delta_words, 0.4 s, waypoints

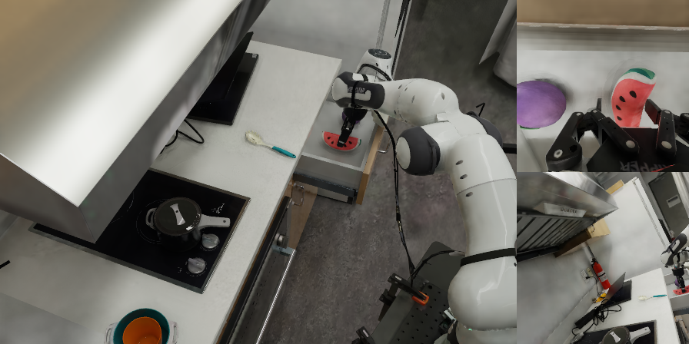R 283 1176 1168, -18 98 -1, -34 -7 -94, 72. Camera 1243, 0 76 65, 100 0 0

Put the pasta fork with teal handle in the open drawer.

R right 2 up 115 near 8 cw 1 tipright 1 close 22
